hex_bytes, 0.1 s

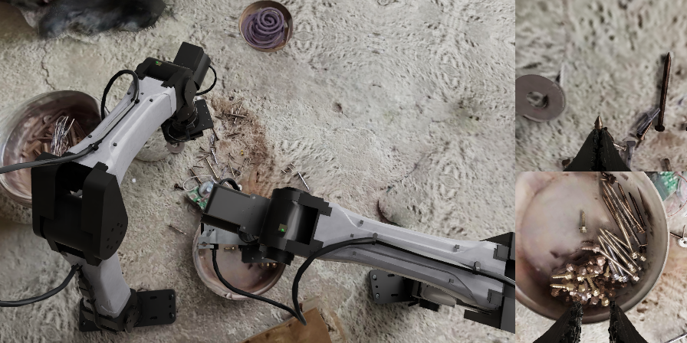R -11 655 40, -20 98 -1, -3 1 100, 20. L -147 751 270, -1 100 -2, 94 1 33, 3. Camera 794, 0 97 24, 100 0 0

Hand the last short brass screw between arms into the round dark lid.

800800800800800800C8E8007F98098087F5800FFF
